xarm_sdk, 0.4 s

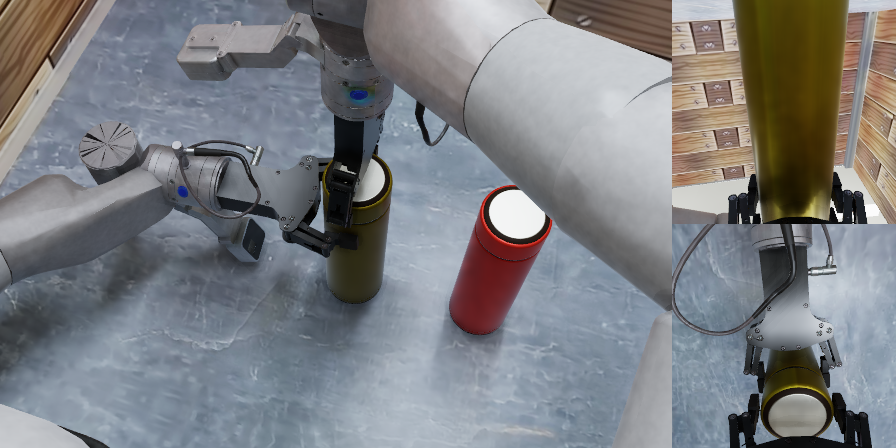R 467 -23 221, 1 -1 -100, 100 -4 1, 69. L 468 -22 166, 3 -100 9, 100 3 1, 66. Camera 85 -114 865, 46 13 -88, 28 -96 1
right.set_servo_cartesian([467.4, -23.4, 220.5, 179.6, 0.7, 87.5])
right.set_gripper_position(842)
left.set_servo_cartesian([467.8, -22.3, 166.5, 4.3, 84.8, -84.1])
left.set_gripper_position(797)

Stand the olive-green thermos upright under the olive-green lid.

right.set_servo_cartesian([466.9, -22.9, 253.6, 179.6, 0.7, 87.6])
right.set_gripper_position(850)
left.set_servo_cartesian([467.4, -22.2, 166.4, 5.2, 84.7, -83.3])
left.set_gripper_position(850)
